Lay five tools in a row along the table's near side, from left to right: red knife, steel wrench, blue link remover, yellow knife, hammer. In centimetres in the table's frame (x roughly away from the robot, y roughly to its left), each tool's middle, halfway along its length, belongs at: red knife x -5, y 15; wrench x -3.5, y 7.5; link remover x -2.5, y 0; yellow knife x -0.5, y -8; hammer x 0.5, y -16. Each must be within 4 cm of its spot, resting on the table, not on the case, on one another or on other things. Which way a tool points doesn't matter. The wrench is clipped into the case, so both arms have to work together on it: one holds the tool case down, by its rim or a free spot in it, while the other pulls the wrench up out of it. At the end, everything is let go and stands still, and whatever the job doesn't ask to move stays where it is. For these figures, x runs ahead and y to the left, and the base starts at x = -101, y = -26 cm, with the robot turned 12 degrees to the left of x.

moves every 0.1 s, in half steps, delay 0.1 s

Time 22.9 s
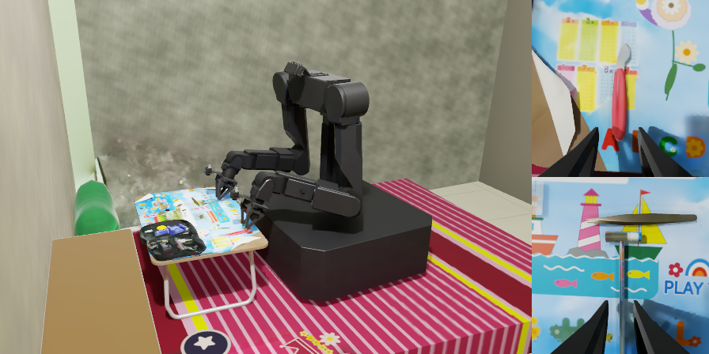C520 R447696718460590483461500592025e528670771 L478693647459589482459500591038e570672643

R433436366490486515540 L391448403496490505500e392484457
R442470357495484506534 L393482400500490496500e394476458
R443486360496484503514 L399496401502490492500
R441484363498486504505 L398494398502490492500
R441482363498486504500 L397492395501490494500
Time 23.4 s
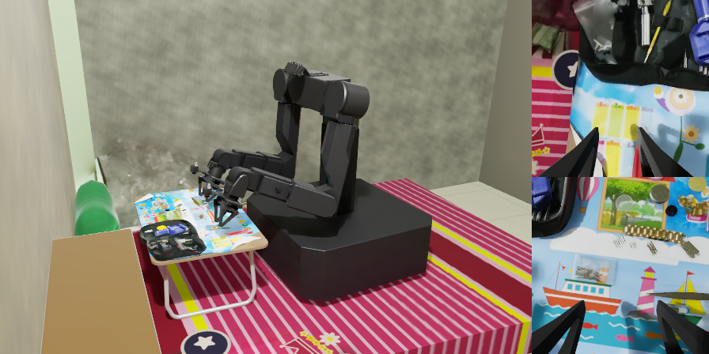C520 R435688691458588476452501588071e510672753 L455684626460589481454499589038e548668633

R443482360497484505500e405474417 L406492404498492495500
R443482364499484506500e402464422 L419496415498496495500
R446482368500486504500 L437498432
R448482368499490502500 L449496440
R458488380499494502500 L472494462
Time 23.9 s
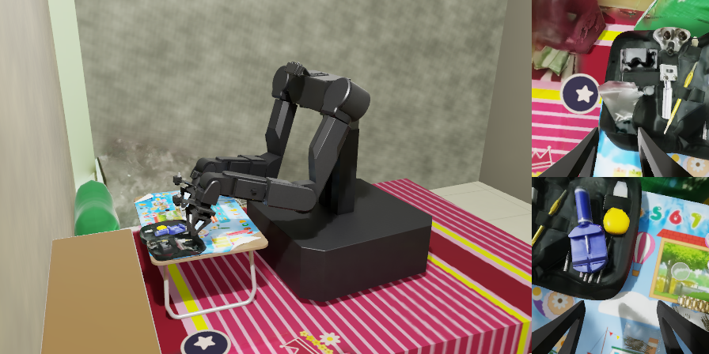C520 R423688662459587472444500583072e492667735 L435683608462590480452499588038e530658624

R462492400e431450436 L488492479
R475508441e447464472 L494492488
R481516471502494505500 L494492488
R483508494 L494492488
R485494499 L494490488
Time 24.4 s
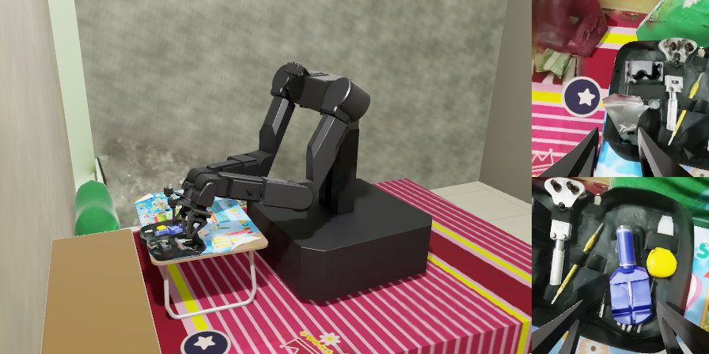C520 R419692646461587471442501582072e483660723 L434684606463591480451500587038e527656623

R486480493 L494488488
R486478491 L495490491
R486478491 L499496493
R486478491 L503500495
R486478493
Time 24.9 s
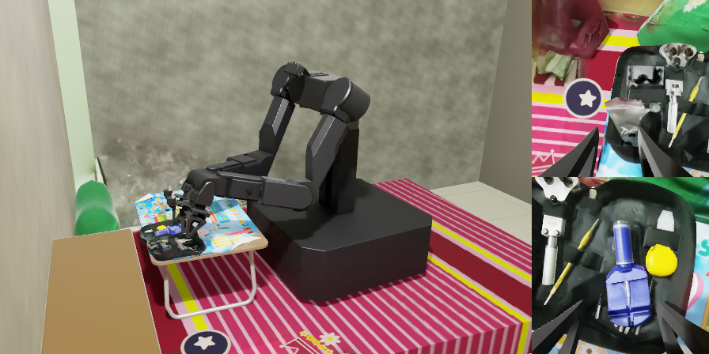C520 R419693646461587471443501582072e483660723 L433683605463591479451500587038e527656622

R487480494
R493486497
R499494497
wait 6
R496502500500494500500
R492508503500490500500
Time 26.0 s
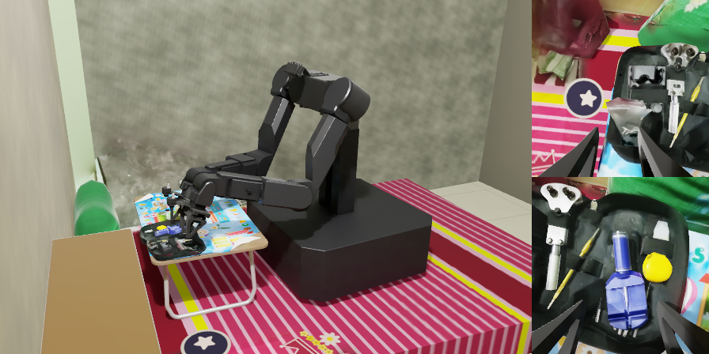C520 R418691645460587470441501581072e481659723 L433683605463591479451500587038e527656622

R488516507502488501500
R490526506502486501500e470490526
R495534506503492499500e475490519
R494536513509498500500
R499530506
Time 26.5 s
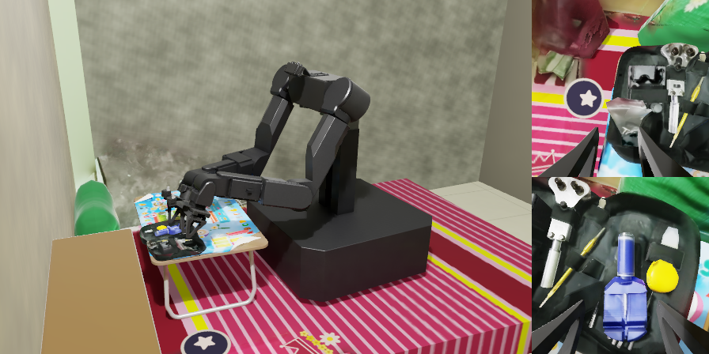C520 R416695645462586465434501575072e477658727 L433683605463591479451500587038e527656622

R502522501
R503514499501500498460
R504510497501500498460
R504508497501500498460e493496501
R503508499501500498460e493496501
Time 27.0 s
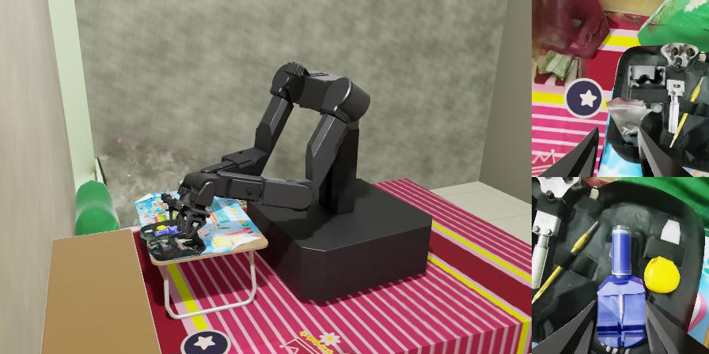C520 R416697645462586466434501575046e477658727 L433683605463591479451500587038e527656622

R498508504504500500460
R497508507503502499460
R499484506
R500460504
R520438518
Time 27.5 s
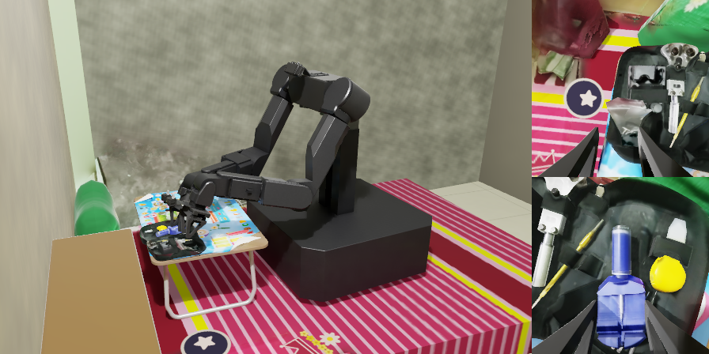C520 R417697645464587467434501575046e477658728 L433683605463591479451500587038e527656622

R537424529497500505490
R577448552495506506490
R610488571495512502490e575552576
R633506579496516498490e593554578
R624496579499520502490
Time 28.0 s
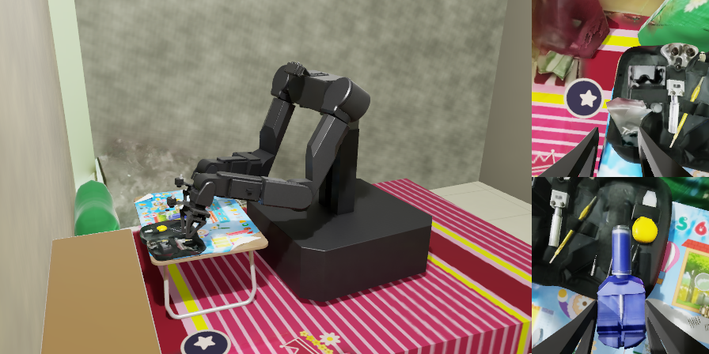C520 R430687659460587472441499581046e486664738 L433683605463591479451500587038e527656622

R622484570492522503490
R626486570491522500490
R620502569495516497490
R607510563495512497490
R570534540496506500490
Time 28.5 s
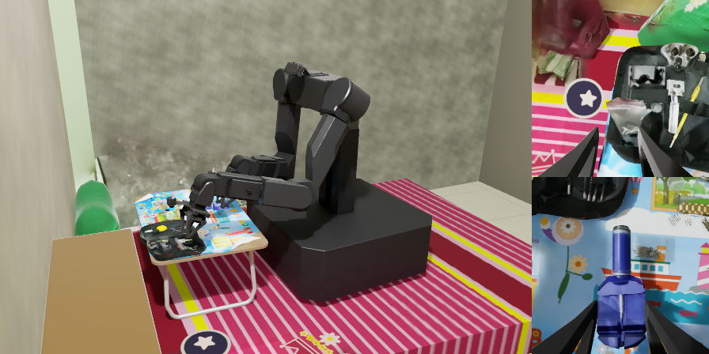C520 R456688679454587481459499591046e509672752 L433683605463591479451500587038e527656622

R540556519
R521558508
R516552508503498495490
R517538506503500495490
R517528506503500495490e518500504
